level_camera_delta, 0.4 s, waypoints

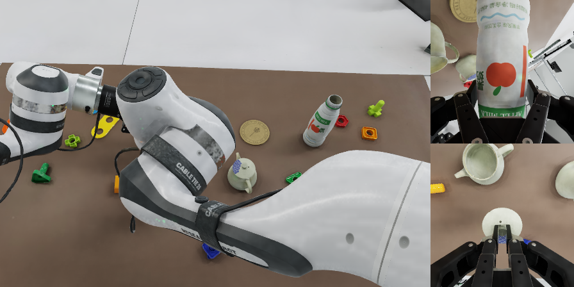R -91 617 259, 2 100 1, 100 -2 3, 13. L -139 605 447, 90 43 1, 22 -50 84, 65. Camera 762, 0 86 51, 100 0 0

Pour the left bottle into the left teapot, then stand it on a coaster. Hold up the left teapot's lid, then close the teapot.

R502500495499500501487 L499491495502502503460
